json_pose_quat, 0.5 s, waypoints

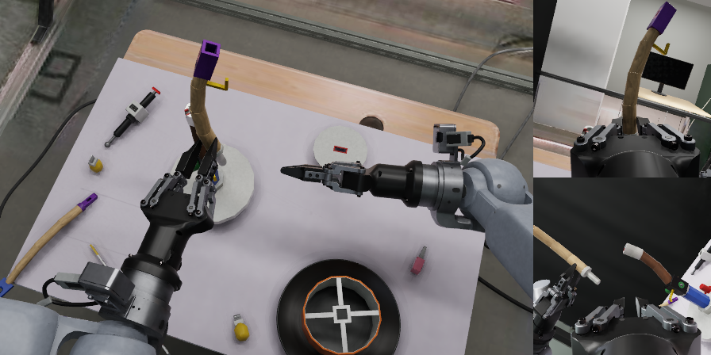R 479 104 232, -19 98 -3, 51 8 -86, 16. L 435 204 338, 100 0 -6, 2 -95 30, 20. Camera 156 30 983, 37 12 -92, 32 -95 0
{"right": {"position": [0.479, 0.104, 0.232], "rotation": [0.687, -0.668, -0.258, -0.121], "gripper": 0.016}, "left": {"position": [0.435, 0.204, 0.338], "rotation": [0.103, 0.718, 0.112, 0.680], "gripper": 0.020}}

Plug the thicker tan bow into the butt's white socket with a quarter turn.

{"right": {"position": [0.479, 0.104, 0.231], "gripper": 0.017}, "left": {"position": [0.486, 0.243, 0.354], "rotation": [-0.160, 0.639, 0.144, 0.738], "gripper": 0.000}}
